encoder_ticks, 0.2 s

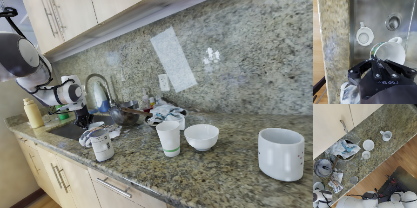R joints 34 62 0 -62 4 133 127, 667 468 193, 10 15 -98, 99 -13 8, 4. Camera 89 -351 499, 86 45 -25, 42 -89 -18
2437,2750,2046,1342,2094,3564,3493,4

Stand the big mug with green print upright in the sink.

2439,2838,2046,1416,2092,3593,3493,0
